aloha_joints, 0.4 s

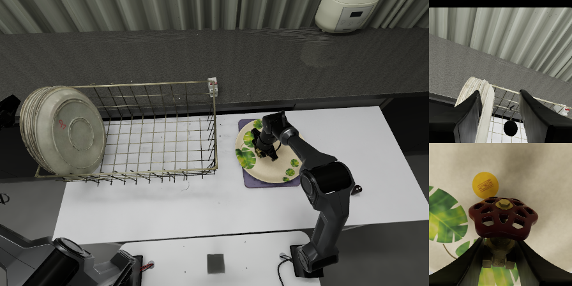R joints 14 115 -83 1 61 77, 385 -201 47, 2 2 -100, -89 -45 -3, 32. L joints 53 85 -100 -61 68 38, 352 471 454, 96 -5 -29, 4 -95 31, 46. Camera 4 5 865, 47 -3 -88, -6 -100 0
[0.923, 1.476, -1.738, -1.058, 1.189, 0.670, 0.46, 0.238, 2.006, -1.441, 0.024, 1.066, 1.350, 0.32]

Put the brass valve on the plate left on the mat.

[0.923, 1.476, -1.738, -1.058, 1.189, 0.670, 0.47, 0.248, 2.054, -1.402, 0.009, 0.992, 1.368, 0.48]
